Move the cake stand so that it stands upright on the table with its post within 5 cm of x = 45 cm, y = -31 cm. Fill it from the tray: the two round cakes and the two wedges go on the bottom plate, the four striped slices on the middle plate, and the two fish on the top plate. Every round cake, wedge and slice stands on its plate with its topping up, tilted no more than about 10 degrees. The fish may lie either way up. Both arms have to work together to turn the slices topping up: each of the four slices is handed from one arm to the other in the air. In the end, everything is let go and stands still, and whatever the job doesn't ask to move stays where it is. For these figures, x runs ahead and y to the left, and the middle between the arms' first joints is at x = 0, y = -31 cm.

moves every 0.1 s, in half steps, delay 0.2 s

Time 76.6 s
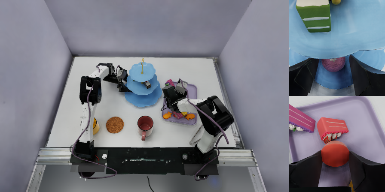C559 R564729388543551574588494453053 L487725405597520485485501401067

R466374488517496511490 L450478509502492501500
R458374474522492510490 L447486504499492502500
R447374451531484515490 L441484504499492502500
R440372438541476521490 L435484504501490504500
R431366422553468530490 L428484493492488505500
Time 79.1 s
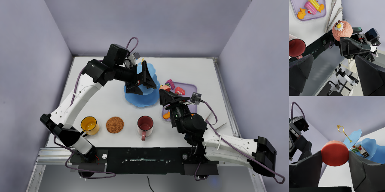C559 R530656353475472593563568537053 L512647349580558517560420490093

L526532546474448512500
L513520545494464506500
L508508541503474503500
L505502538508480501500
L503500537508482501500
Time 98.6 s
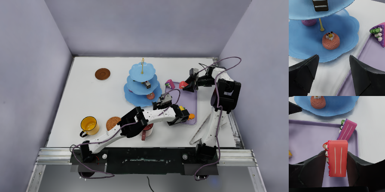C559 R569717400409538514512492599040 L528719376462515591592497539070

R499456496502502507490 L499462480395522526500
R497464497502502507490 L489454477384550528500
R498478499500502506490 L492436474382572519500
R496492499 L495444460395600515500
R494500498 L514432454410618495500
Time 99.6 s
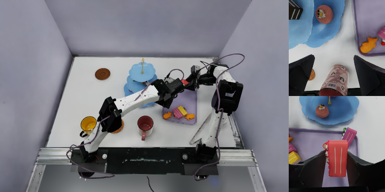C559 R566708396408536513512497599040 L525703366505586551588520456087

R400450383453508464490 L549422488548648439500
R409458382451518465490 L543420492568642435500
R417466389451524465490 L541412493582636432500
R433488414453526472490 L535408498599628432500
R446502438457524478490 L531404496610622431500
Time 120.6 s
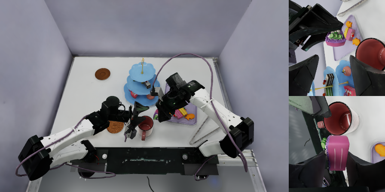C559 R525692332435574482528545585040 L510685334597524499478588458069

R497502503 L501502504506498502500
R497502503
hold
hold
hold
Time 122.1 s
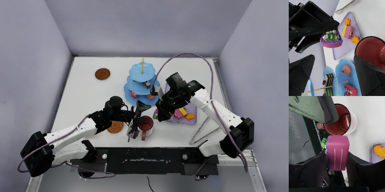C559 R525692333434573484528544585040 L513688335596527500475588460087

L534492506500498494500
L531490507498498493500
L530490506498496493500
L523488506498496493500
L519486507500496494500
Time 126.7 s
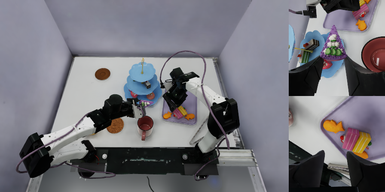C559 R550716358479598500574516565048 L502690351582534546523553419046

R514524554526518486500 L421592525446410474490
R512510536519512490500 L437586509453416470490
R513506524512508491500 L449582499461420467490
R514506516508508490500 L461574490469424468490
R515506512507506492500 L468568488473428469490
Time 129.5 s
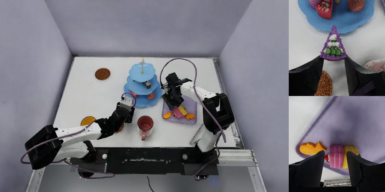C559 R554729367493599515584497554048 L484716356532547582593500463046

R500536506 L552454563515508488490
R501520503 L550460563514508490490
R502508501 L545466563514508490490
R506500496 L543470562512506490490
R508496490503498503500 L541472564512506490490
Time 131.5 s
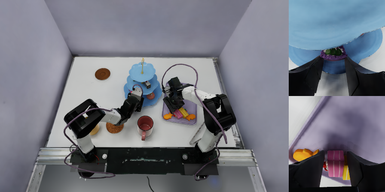C559 R555735365490598518584499554048 L497728379535543584592500462046

L495500507500498500490
L495498507
L495498507
L498498506
L498498506
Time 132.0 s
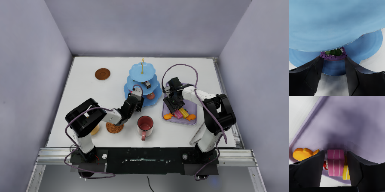C559 R555735365490598516584499555048 L498728379535542584592500462046

L498498506
R499498504 L498498506
R499498504 L498498506
R499498504 L498498506
R498498506 L499498504
R497498508
R497498508 L504498501
R497498508 L504498501
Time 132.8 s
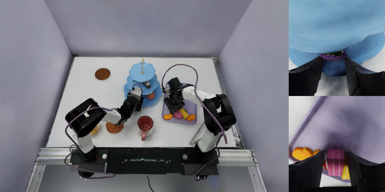C559 R555735364491598515584499555048 L497728380534542584593500463046

R497498508 L504498501
R497498508 L504496501
R498498506 L504496501
R498498506 L504496501
R498498506 L504498501
R498498506 L503498503
R498498506 L503496503
R498498506 L504496501
R498498506
R498498506
R498498506
R498498506
R498498506
R498498506500502500460 L500500500501500498515
R499498504500500500460 L500500500501500498515
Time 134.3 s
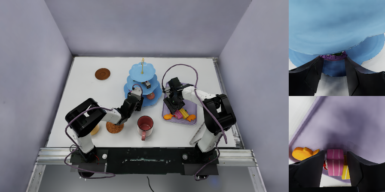C559 R555735364491598515584499555048 L497728380534542584593500462046

R499498504500500500463 L500500500501500498515
R498500499498500499470
R499500497498500499471
R499502497498500499471
R502502494
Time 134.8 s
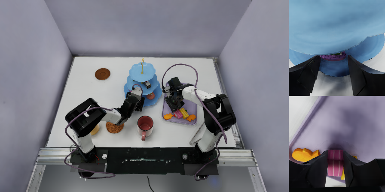C559 R555734365491598517584498554030 L497728380534542584593500462060

R502502494 L500496500
R502502494 L499492497
R501482498499500502490 L491496488499500502500
R499462502 L486498480497500503500
R498440499501500503490 L484492473
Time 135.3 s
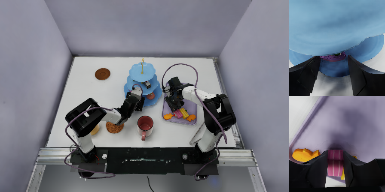C559 R555734365491598517584498554030 L497728380534542584593500462060

R497426497502502505490 L481486465
R497420490502518513490 L481486459
R494414487499534521490 L480490456
R481410489495562537490 L477494453494498504500
R466412488490582550490 L475494453494496504500
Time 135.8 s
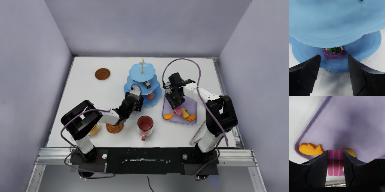C559 R555725367490598519586499551030 L496725378535541584592499462060

R445408482486600561490 L471484456494494504500
R432400477484610569490 L471476457494494504500
R420400475482614572490 L469472457494494504500
R415402476484616575490 L466476454494494506500
R428414480484604569490 L463488444493496508500
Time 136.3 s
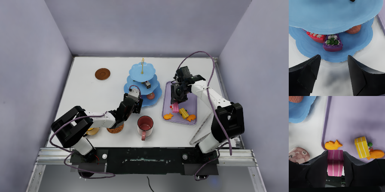C559 R550711367477594525597524501030 L495718373536540584592498461060

R442432483483590560490 L460500439490496509500
R459458489484562543490 L482496438490496498500
R472478494490538528490 L504486442488496487500
R481494495494518517490 L544458448483496464500
R484498492498506512490 L573434452479498446500
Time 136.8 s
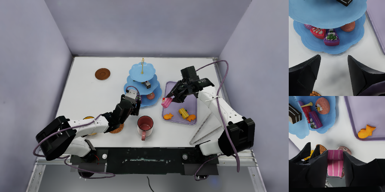C559 R541697365465586537570550449030 L493710365539538584591495460060

R486498491501500509490 L589408449471498421500
R486500491502498507490 L597388444464498404500
R490498492502496505490 L593398432456502397500
R492494497503496503490 L590408426451506393500
R496494501 L584432445456506410500
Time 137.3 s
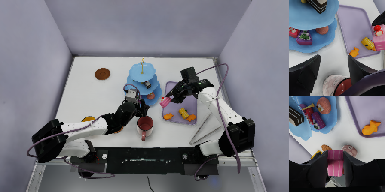C559 R540697364464586536564551443029 L507698356552531579582458462060

L576448466463506425500
L557470491475502453500
L545484504485502471500
L530478505494502481500
L522468504499502485500
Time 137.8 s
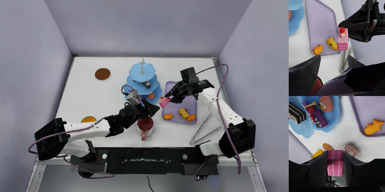C559 R539696364462585537563553444029 L520692349565522572556421475060

L513470498500502487500
L511474500501502492500
L507480498500502494500
L507482498
L505486498
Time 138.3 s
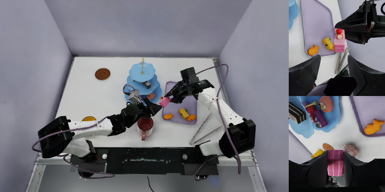C559 R539696364462585537563553444029 L523691350567520572551418476060

L503490499
L501496498
hold
hold
hold
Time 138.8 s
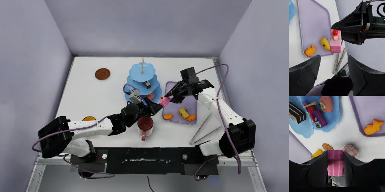C559 R539696364462585537564553444029 L523689350568519571549417475060

L502498501
L505498504
L509498510501502498500
L514502516
L520508522
L522510527500502500500
L521508529
L521508529
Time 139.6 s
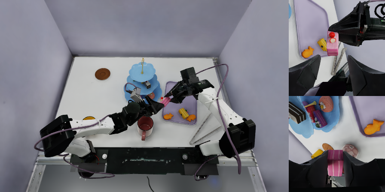C559 R539696364462585537564553444029 L526688351569518570548416475060

L520508526
L521508525
L514508520
L508506518
L503506514
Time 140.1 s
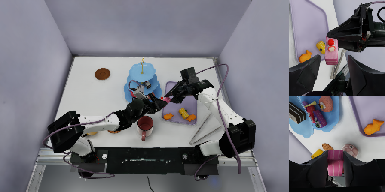C559 R539696364462585537564553444029 L530689355570518570547416475060

L502506511
L500506511
L499508508
L499508508
L499508508
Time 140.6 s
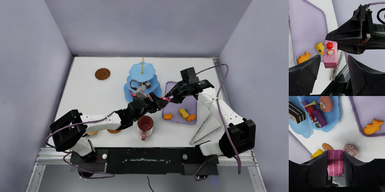C559 R539696364462585537564553444029 L531689356570518569547415474060

L497508508
L498504506
hold
hold
hold
hold
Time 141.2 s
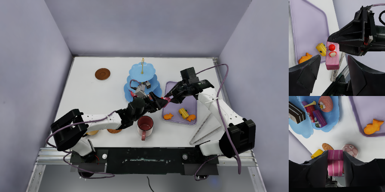C559 R539696364462585537564553444029 L531690358569518570547415475060

L500502500501500503460
L500502500501500503460
L500502500499500502460
L501496498501500498475
L501496498501500498476
L501496498501500498477
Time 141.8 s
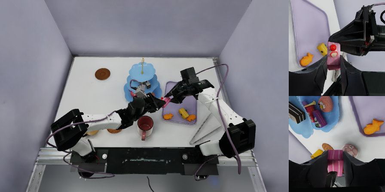C559 R539696364462585537564553444029 L531690358569518570548416474024

L501496498501500498477
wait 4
R500500500
R501498498
R508480496504500501516
R513460494506500502516
R526444486505498498515 L497496501
R537430479506494496500 L494502500
R553450477504480478515 L461514496498502510490
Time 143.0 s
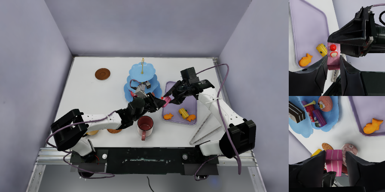C559 R539695364462585537564553444043 L531689358569517570547416474023

R567478473499466461515 L428524493500506517490
R576520479493438442511 L376530496505510527490
R586554486489418430500 L341540498507512539490
R590598503482398426500 L324548498512522549490
R594620511479386424500 L322558493515530559490
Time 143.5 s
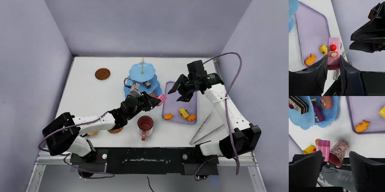C559 R547685362468588535580545460059 L521686359569515571548418470023

R583632528480378431500 L334552500526544569490
R574636544484374439500 L352544504532554575490
R556634533482386455500 L386550522542570579490
R539630523482398468500 L414542539552582574490
R522600510488428481500 L440546559563582561490
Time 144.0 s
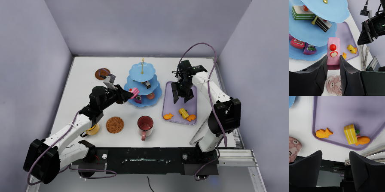C559 R559709366491599507598508518059 L485684368568521570567443452023

R515576499491454488500 L453554566568578548490
R513546498496476492500 L467550545557566531490
R513528500498488495500 L476532532549552518490
R511522498498494495500 L490508511536538507490
R512520491494496494500 L499496497523526502490
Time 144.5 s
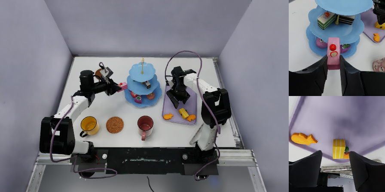C559 R561723368498600500586502552059 L470693384581527552557485419023

R511520487493498495500 L503494491511518500490
R512520485491498495500 L503496491503512499490
R512520485491498495500 L502502490499510497490
R509518486493498495500 L499504491496508499490
R508512490495500496500 L499506491494506498490
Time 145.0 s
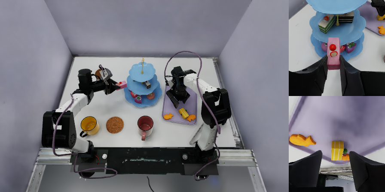C559 R562724369498600501584501554059 L469693385586523546547499412023

R504504495 L499508491494504498490
L501512492492502499490
L501512492492502499490
L500512494492500499490
L499508496
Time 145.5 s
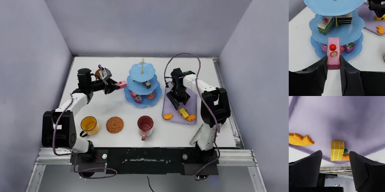C559 R563726367500600498584501554059 L469692385587522544545500411023

hold
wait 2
R501496504496504499500 L505500504
R502494505492506497500 L512502509498498499490
R508496507484512496500 L524500517
R516496504477518494500 L535498526500494500490
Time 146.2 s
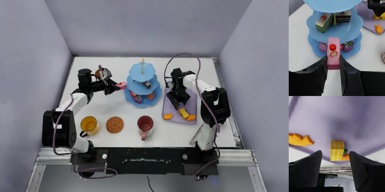C559 R563726367501600497584501554059 L470693384587523543544498410023

R516502497475518493500 L545492535503494499490
R514510490475514493500 L549488541507492498490
R508524484482510496500 L546488544507490498490
R504534484489506496500 L545490546507490498490
R502534488494506498500 L546490544509490499490
